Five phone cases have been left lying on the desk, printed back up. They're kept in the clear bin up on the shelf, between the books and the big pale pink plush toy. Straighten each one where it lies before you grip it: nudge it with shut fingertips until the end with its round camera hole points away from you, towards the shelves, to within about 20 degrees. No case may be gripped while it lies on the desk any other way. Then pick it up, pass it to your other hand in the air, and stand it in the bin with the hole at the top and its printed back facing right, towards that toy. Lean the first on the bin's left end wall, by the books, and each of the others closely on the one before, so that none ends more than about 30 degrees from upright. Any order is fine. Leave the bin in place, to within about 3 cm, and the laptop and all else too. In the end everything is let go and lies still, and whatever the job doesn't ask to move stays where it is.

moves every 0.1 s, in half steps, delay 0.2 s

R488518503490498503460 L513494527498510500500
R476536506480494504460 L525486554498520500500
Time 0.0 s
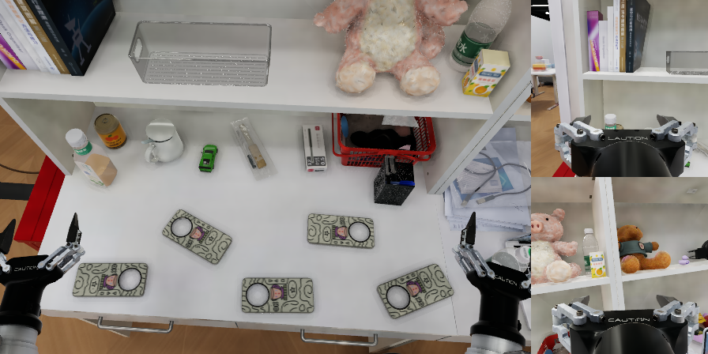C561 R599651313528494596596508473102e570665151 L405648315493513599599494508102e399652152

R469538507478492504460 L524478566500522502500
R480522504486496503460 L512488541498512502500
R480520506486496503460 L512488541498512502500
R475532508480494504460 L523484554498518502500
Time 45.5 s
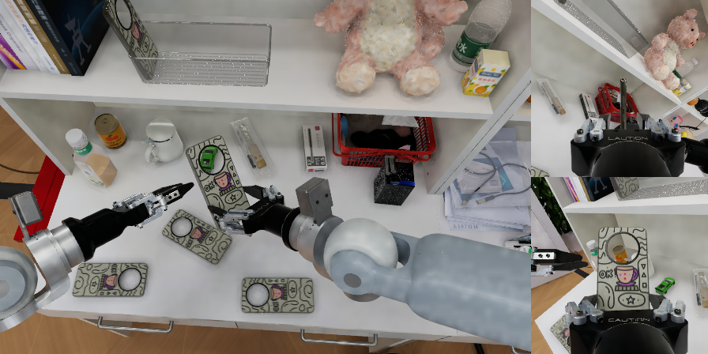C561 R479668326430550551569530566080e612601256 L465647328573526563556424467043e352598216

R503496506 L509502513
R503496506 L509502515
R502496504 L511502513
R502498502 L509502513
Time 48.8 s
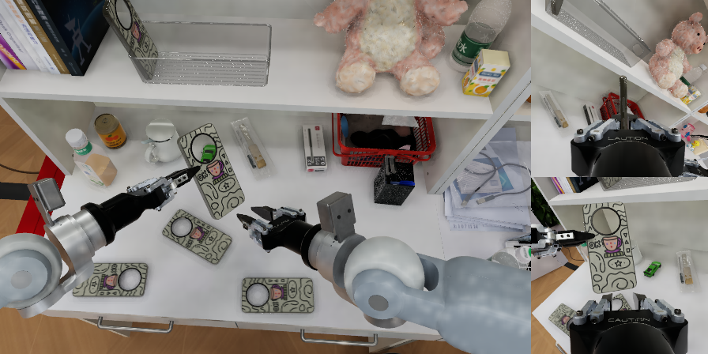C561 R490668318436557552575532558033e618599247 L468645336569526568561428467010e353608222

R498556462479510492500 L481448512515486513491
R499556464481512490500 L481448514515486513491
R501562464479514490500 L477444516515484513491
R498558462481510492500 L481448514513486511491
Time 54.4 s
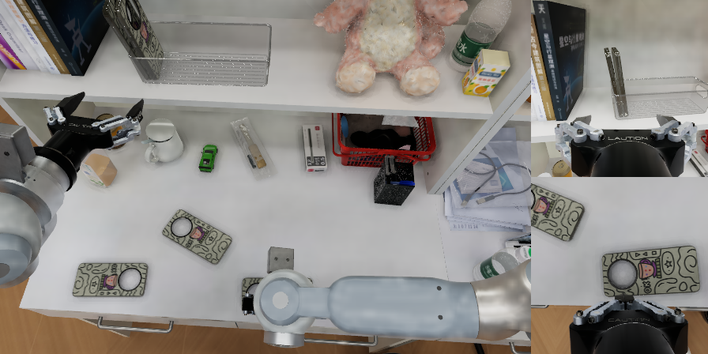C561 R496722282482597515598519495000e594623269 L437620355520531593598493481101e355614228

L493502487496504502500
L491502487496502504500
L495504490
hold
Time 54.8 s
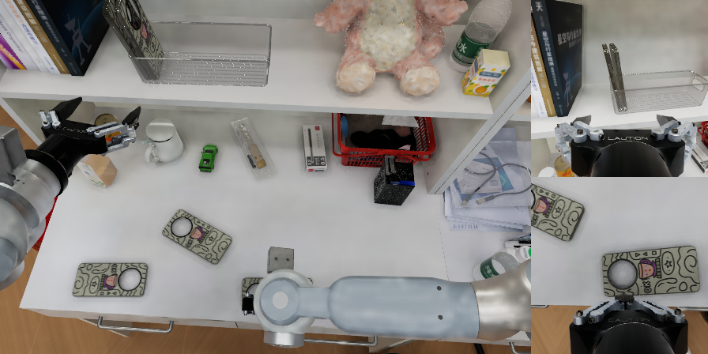C561 R496722282482597515598519495000e594623269 L436620352522535591598494479101e354610225

hold
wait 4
R500512524497500506500
R500524548493498513500
R511532549495502509500
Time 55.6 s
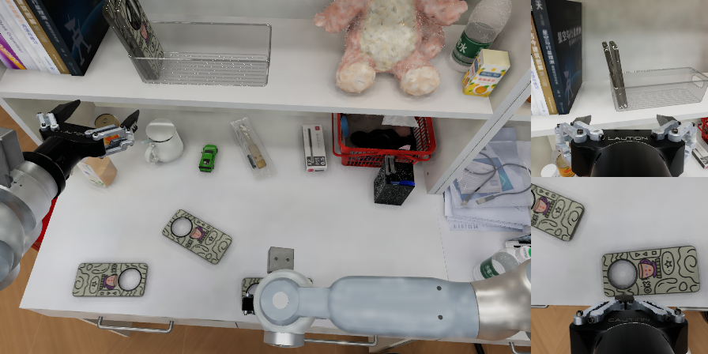C561 R495722282480597514598520496000e594624268 L436620351522536591598495479101e353609224

R507532531496502504500e505526486
R497530512e497532490
R495528507
R477516510
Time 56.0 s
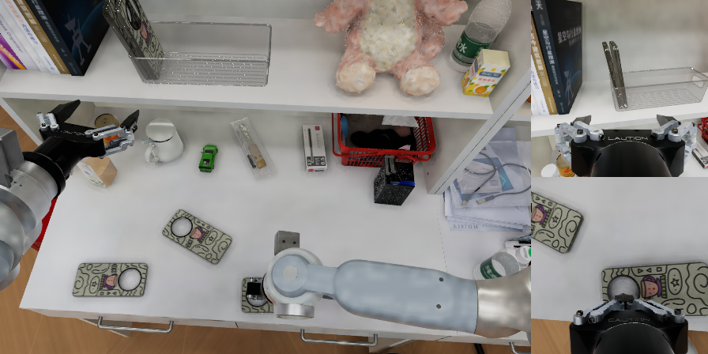C561 R495728289475596511597526495000e595626267 L436620351522536591598495479101e353609224

R464506519
R460500542500500502500
R465500559500500504500
R481498550e480520504
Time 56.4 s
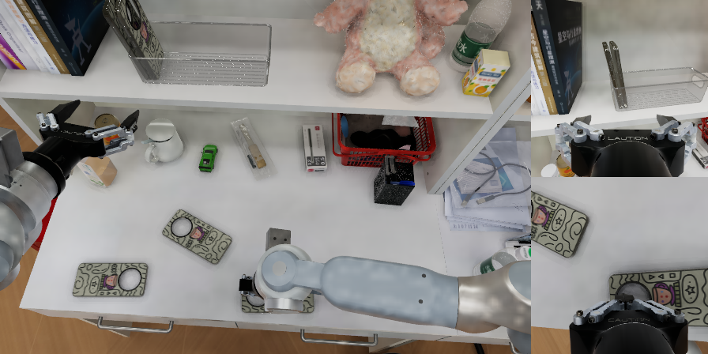C561 R491731291474596510596526495000e591629268 L436620351522536591598495479101e353609224

R493498553501502494500e473520509
R494500561499502488500
R492498547499502494500
R508496539501502484500
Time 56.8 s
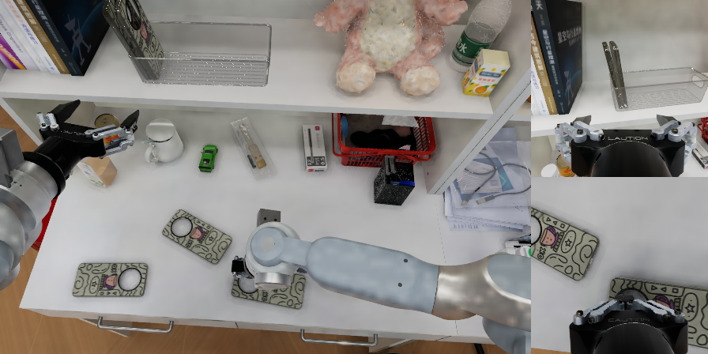C561 R486731303476597510597525495000e584632272 L436620351522536591598495479101e353609224

R517500537497502470500
R510496541499500468500e421496533
R518500541499500466500e424498527
R530500541499502466500
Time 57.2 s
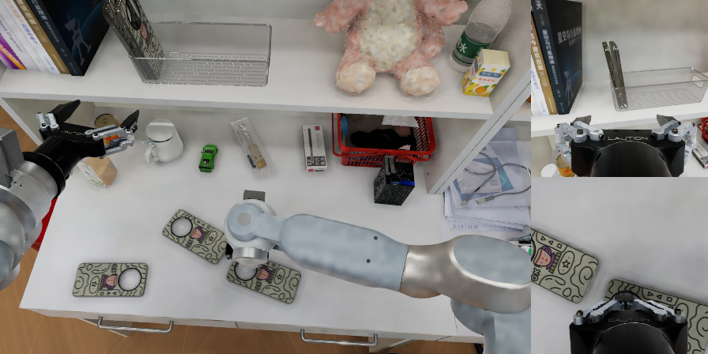C561 R488730310491599509599510494000e573630278 L436620351522536591598495479101e353609224

R538498547499502468500
R558500543498502476500
R568502538499502484500
R553502525499502490500
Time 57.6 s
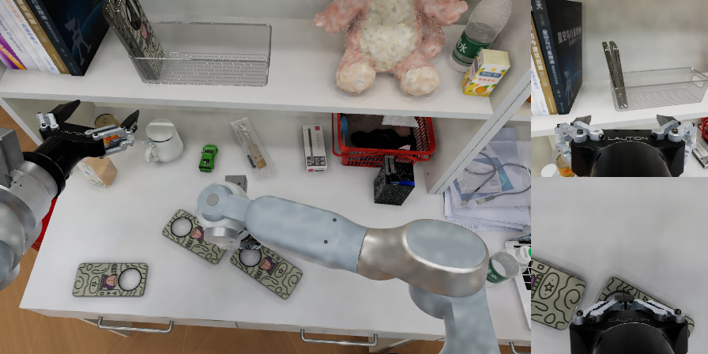C561 R495730318513599508599487494000e560629282 L436620351522536591598495479101e353609224

R556500517
R566498514e548478496
R557500511e542476498
R555498505502500502500
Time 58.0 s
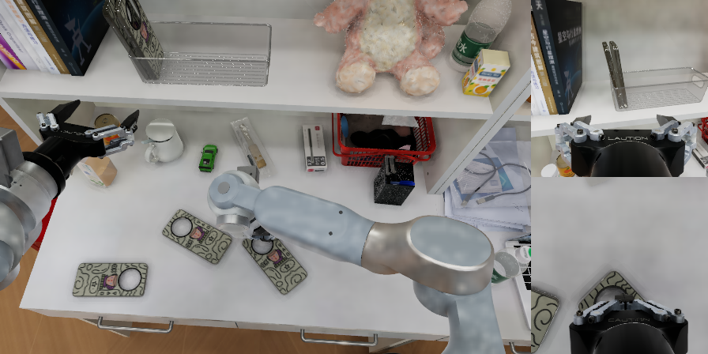C561 R505730323519598507598482493000e562627282 L436620351522536591598495479101e353609224

R560500500
R558500503500500502500
R552500501
R562498500
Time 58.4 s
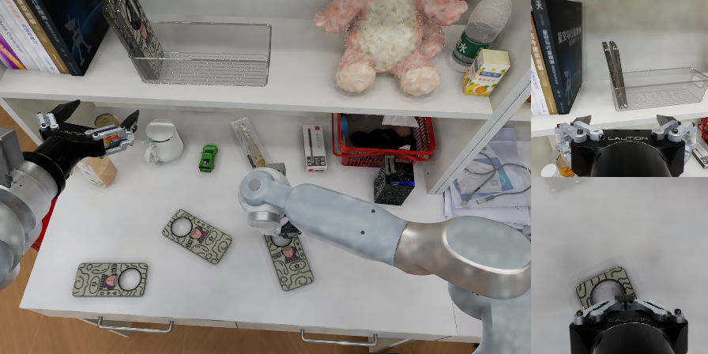C561 R517730325518598507598483492000e572623280 L436620351522536591598495479101e353609224

R552498501e533476493
R542498502e524474496
R545498504
R522478500
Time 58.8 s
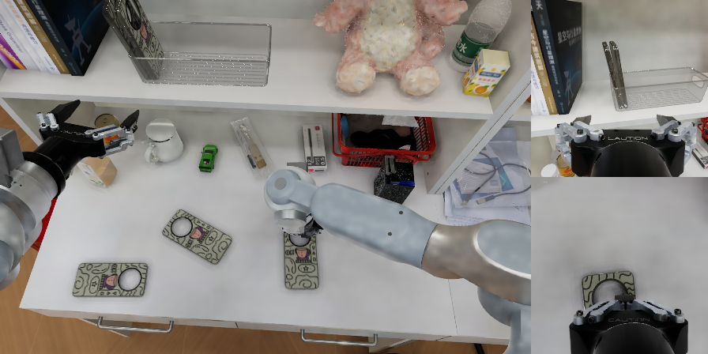C561 R527730325517598507598484493000e580620278 L436620351522536591598495479101e353609224

R481456494
R463458467509496507540
R479476444515496513540
R493490428511496515540
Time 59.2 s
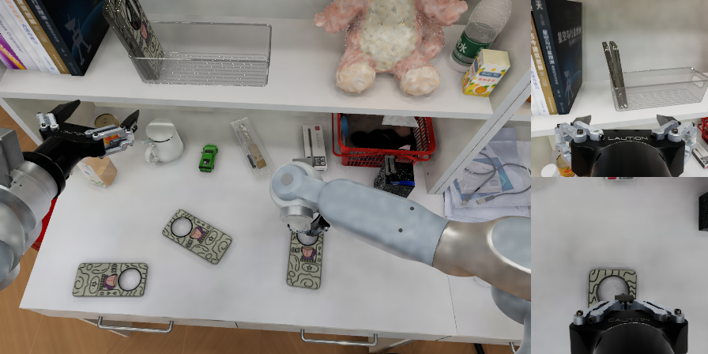C561 R528725324516598509598484492004e583617277 L436620351522536591598495479101e353609224

R491494449507496509540e540488476
R494494458505498508540e530488481
R497492464507498507540
R501494464507498507534
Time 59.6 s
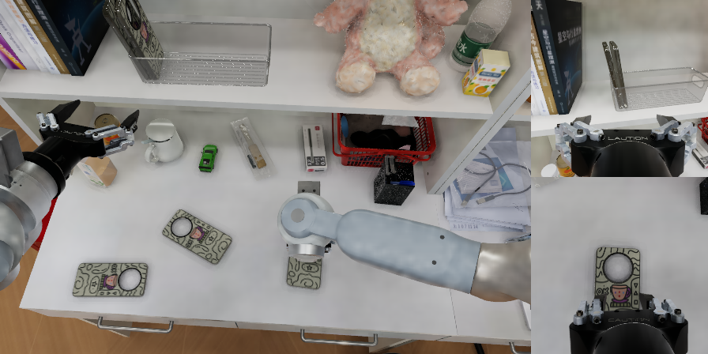C561 R526723314508598517599493493060e593615272 L436620351522536591598495479101e353609224

R495496466505498506521
R497498472503498506509
R498498478
R502498482502500502500
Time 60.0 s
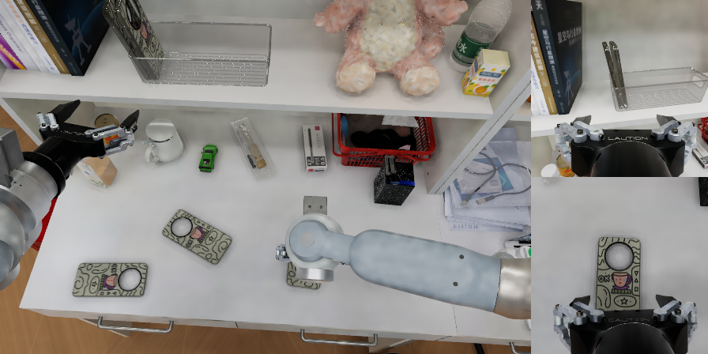C561 R525722309503598521600498493101e598614268 L436620351522536591598495479101e353609224

R499498484504498504500
R500500480e511488493
R500500480502500502500e510486495
R501498490
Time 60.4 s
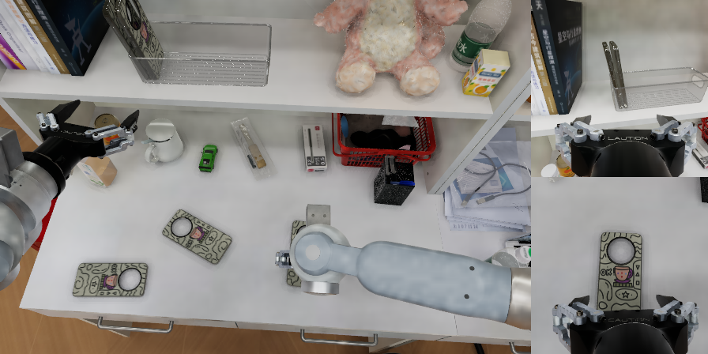C561 R525721306501597523600501494101e601614266 L436620351522536591598495479101e353609224

R502498496
hold
hold
hold
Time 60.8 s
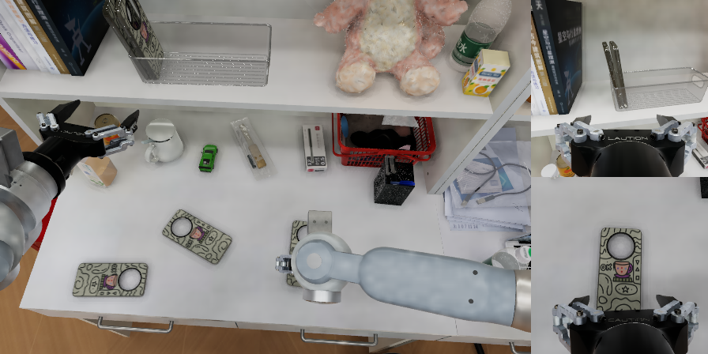C561 R524721304500597524600502494101e601613266 L436620351522536591598495479101e353609224

hold
R497524508500504500500
R494550517500510500500
R496556516500508500500
R501546512
R503530506
R500520502
